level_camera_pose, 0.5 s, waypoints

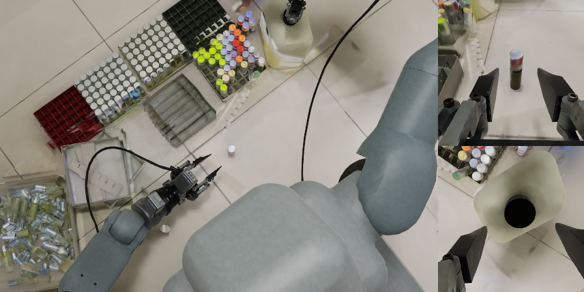R 182 1390 554, 0 100 0, 26 0 97, 70. L -15 1555 202, 70 40 59, 65 0 -76, 39. Camera 1659, 0 99 16, 100 0 0
R545847389500600500526500597070 L496889300570540559565500424039

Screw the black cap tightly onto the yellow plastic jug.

done
